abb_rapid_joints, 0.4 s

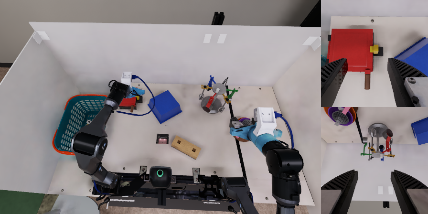R joints 3 41 -67 -4 70 3, 208 -286 483, 77 -2 -63, 1 100 -2, 63. L joints -13 98 -80 9 46 -17, 445 219 306, 53 0 -85, 1 -100 0, 69. Camera -89 29 1077, 50 3 -86, 4 -100 -1
T_ROB_R: MoveAbsJ [2.8,41.3,-67.3,-3.6,69.9,3.4], vmax, fine, tool0;
T_ROB_R: g_MoveTo 63.4;
T_ROB_L: MoveAbsJ [-13.2,97.6,-80.5,9.1,46.3,-17.3], vmax, fine, tool0;
T_ROB_L: g_MoveTo 69.1;

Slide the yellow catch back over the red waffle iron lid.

T_ROB_R: g_MoveTo 64.0;
T_ROB_L: MoveAbsJ [-13.4,98.3,-80.8,8.6,46.4,-16.5], vmax, fine, tool0;
T_ROB_L: g_MoveTo 69.6;
